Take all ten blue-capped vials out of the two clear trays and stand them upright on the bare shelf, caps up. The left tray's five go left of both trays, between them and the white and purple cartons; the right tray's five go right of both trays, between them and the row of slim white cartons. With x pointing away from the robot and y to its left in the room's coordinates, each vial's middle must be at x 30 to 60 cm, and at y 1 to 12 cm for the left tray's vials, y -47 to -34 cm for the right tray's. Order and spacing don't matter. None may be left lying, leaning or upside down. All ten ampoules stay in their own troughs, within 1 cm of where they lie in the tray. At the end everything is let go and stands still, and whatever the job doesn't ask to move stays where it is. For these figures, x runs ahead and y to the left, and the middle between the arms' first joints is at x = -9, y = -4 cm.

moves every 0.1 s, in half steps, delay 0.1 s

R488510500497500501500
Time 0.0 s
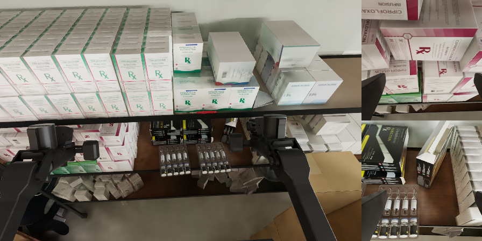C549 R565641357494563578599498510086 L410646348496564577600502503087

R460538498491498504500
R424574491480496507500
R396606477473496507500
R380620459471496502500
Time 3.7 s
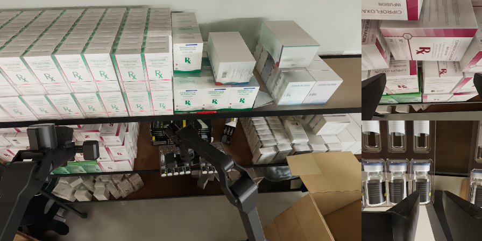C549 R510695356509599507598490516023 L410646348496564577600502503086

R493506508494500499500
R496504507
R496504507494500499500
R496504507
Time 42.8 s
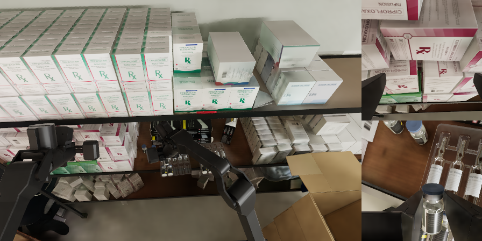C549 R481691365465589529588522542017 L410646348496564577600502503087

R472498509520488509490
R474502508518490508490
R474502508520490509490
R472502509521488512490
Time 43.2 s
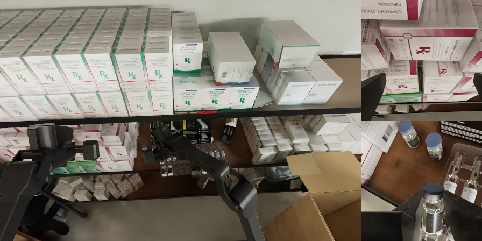C549 R476691366458583536584521550017 L410646348496564577600502503087

R473504507519488511490
R474504508520488509490
R474508508522488510490
R476508509522490510490
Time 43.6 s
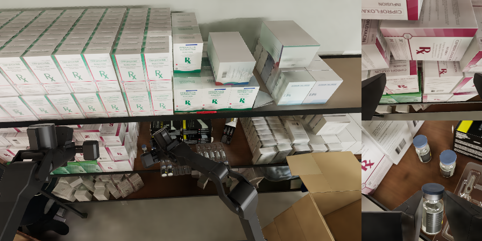C549 R471692368448574544578519560017 L410646348496564577600502503087

R476508509521490512490
R476510509521488512490
R474508508522488510490
R476508509522488510490
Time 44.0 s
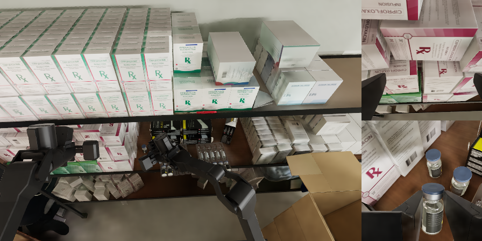C549 R465694370438561550570515569017 L410646348496564577600502503087

R474510506520488509490
R478510506519490511490
R486506504512494507490
R488506505510494506490
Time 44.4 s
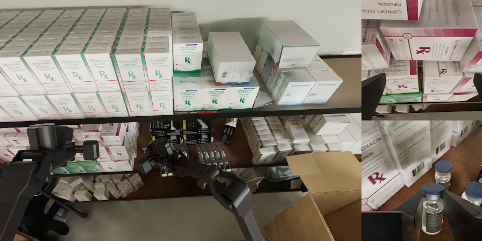C549 R461696371431550552565510576017 L410646348496564577600502503087

R486508504513492505490
R484506504515492506490
R485504505512492507490
R486506504510494506490
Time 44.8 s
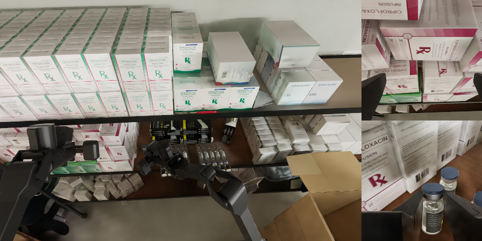C549 R458697372426543552560507580017 L410646348496564577600502503087

R493504500505496503490
R493504500505496503490
R492506502508496502490
R493504505510496503490
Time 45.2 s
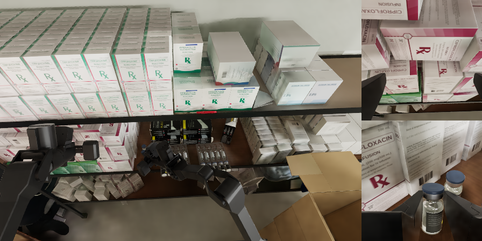C549 R456698373423538552558504582017 L410646348496564577600502503087

R492504502507496504490
R492502502507496504490
R492504502507496504490
R492504502507496504490
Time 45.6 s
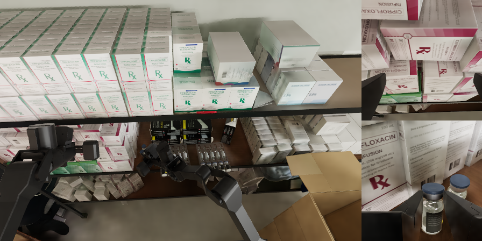C549 R455699373421534552555502583017 L410646348496564577600502503087

R492504502507496504490
R494504503508496502490
R499506502
R501506503
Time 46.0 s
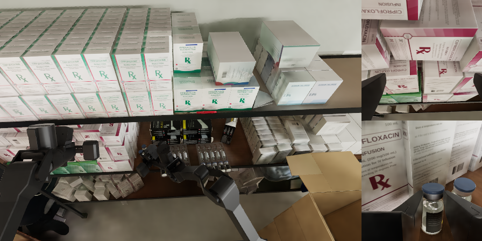C549 R453700374419529551553498585017 L410646348496564577600502503087

R500510500
R500510500
R500506500
R501506498
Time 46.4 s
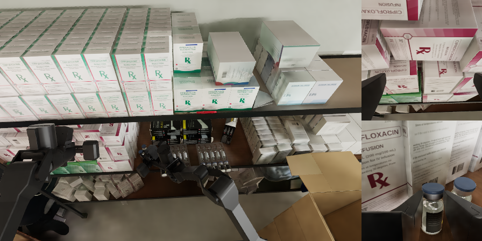C549 R453700374419529551553498585017 L410646348496564577600502503087

R501506498
R501506498
R501506498
R502506501
R502506501
hold
R501502498498500499514
R500500500498502499514
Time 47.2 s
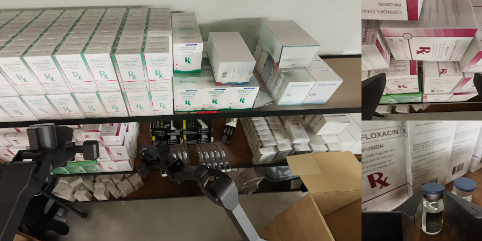C549 R453700374419529551553498585018 L410646348496564577600502503087

R500502500500500500512
R499496502
R499494502
hold
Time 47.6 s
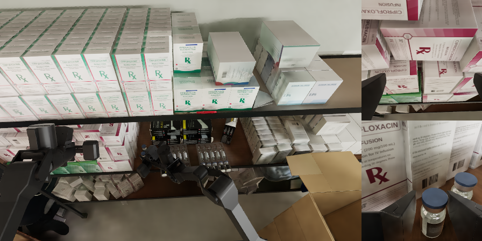C549 R453702374419530551553498585029 L410646348496564577600502503087

R499496502
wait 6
R506490497
R511480493
R510482494
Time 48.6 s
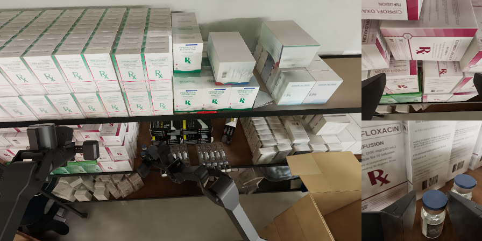C549 R454699373419529551553498585029 L410646348496564577600502503087

R508480493
R510480494
R509480496
R517492498495502497500 L507506495497500501460
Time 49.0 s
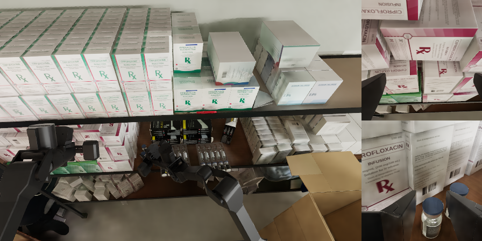C549 R456695372419529551553498585029 L410646348496564577600502503087

R527500497491506495500 L518514489494500499460
R532502497490506494500 L522516485493500500460
R530500496490506494500 L520518486493498500474
R531502499491506492500 L521516487494498499500
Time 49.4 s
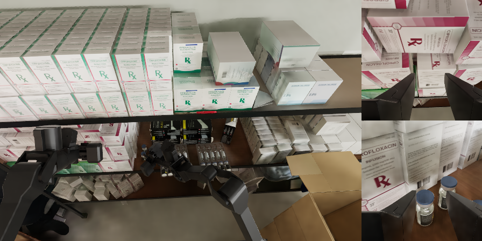C549 R461695371422535552556502583029 L414649346496567574600503502026

R529502498491506492500 L521516487492498498500
R531502499490506494494 L520518486492498498500
R531502499490506494494 L520516489493500500500
R530500496490506494500 L520518489493500500500
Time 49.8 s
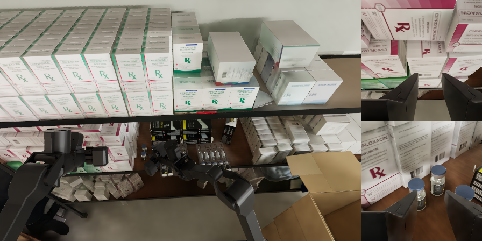C549 R467694371426542552559504581020 L418652343496571571600502503023

R532502497491506492500 L521516487493498500500
R532500497491506492500 L521518487492498498500
R529502498490506494500 L520516489492500498500
R529500498490506494500 L519518490493500500500
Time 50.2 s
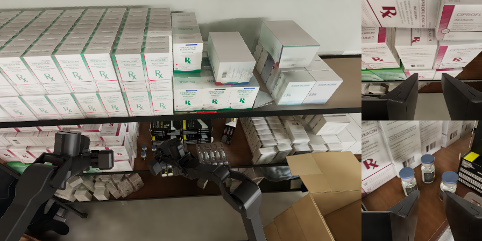C549 R472694370430548552562506578024 L422655340496574567600502504023

R529504498490506494500 L521516491493498500500
R532502497491506492500 L521518491494498499500
R532504497489506491500 L518516492492498498500
R533502498489506491500 L519518490491498500500
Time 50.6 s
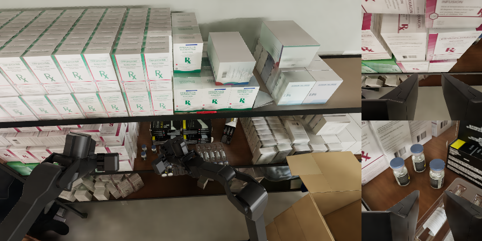C549 R478694370435556551566509575024 L426658338496577563600502504023

R527500497490506494500 L519514490494500499500
R529500498491506495500 L520516493494500499500
R529500498490506494500 L519518495493498500500
R532504497489506491500 L522516494493498500500
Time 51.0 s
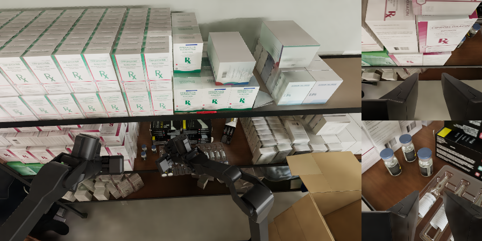C549 R484694369439562550570511571024 L430661336496580559600502504023

R532504497489506491500 L520518493493498500500
R529502498491506492500 L519516495492500498500
R529500498490506494500 L518516497494500499500
R532500497490506494500 L521516496494498499500
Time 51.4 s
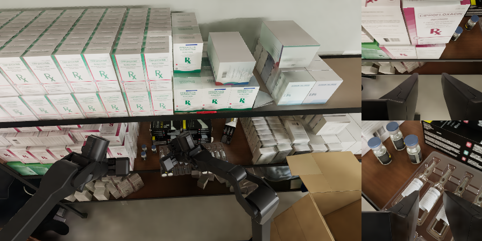C549 R490694369445569547573512567024 L434664335496583556600502505023

R530500496490506494500 L523518497493498500500
R532504497489506491500 L520518498493498500500
R529500498491506492500 L518516497494500499500
R531500499491508492500 L520516498494500499500
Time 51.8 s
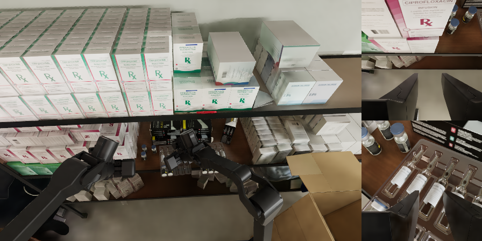C549 R496694368450575544576514563024 L438668334495585552600502506023

R532504497488508493500 L522518499492498498500
R532504497488506493500 L522518499491498500500
R531500499489506491500 L521516500494498499500
R529502498489506491500 L521516500494500499500
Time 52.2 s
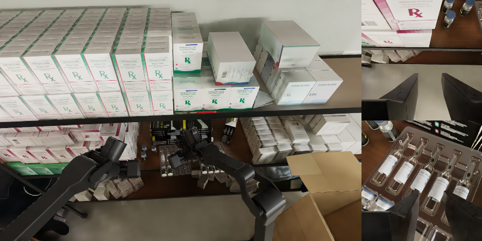C549 R502695368456580540580514558024 L442671334495588547600502506023

R532502497489508491500 L520516502
R530504496488506493500 L520516502494500499500
R531502499490506494500 L521516503493498500500
R532502500489506491500 L521516503493498500500
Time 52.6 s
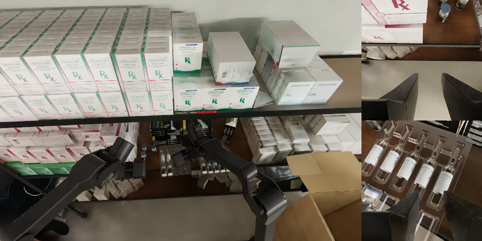C549 R508695368462585536583514553024 L446674334495590544600502507023

R530504496489506491500 L521516503
R530502496489508491500 L519518504494500499500
R532504497489508491500 L520516505494500499500
R532502497489506491500 L520518505494498499500
